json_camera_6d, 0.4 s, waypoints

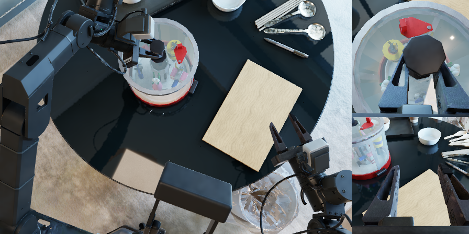R 245 13 727, -35 -88 31, 93 -35 5, 44. L -46 -165 790, 79 13 60, -4 99 -16, 26. Camera 960, 0 -16 -99
{"right": {"position": [0.245, 0.013, 0.727], "rotation": [-0.064, -0.311, -0.948, 0.934, -0.352, 0.053], "gripper": 0.044}, "left": {"position": [-0.046, -0.165, 0.790], "rotation": [0.613, -0.105, -0.783, -0.041, 0.986, -0.164], "gripper": 0.026}}

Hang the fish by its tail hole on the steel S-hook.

{"right": {"position": [0.245, 0.013, 0.727], "rotation": [-0.064, -0.311, -0.948, 0.934, -0.352, 0.053], "gripper": 0.045}, "left": {"position": [-0.045, -0.164, 0.798], "rotation": [0.613, -0.107, -0.783, -0.040, 0.985, -0.166], "gripper": 0.000}}
